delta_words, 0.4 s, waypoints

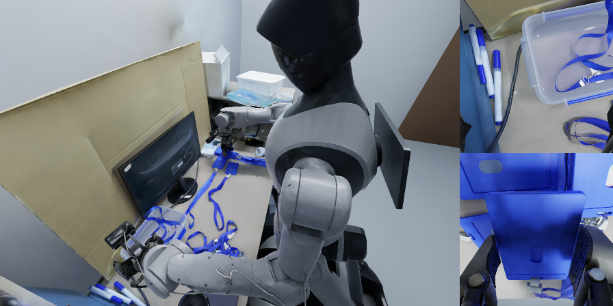R -15 781 1008, 4 100 -3, 40 1 92, 63. L -291 639 315, -65 61 45, 55 -3 83, 121. Camera 856, 0 61 79, 100 0 0

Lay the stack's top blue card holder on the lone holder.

R right 30 down 26 near 49 cw 6 tipright 3 close 5
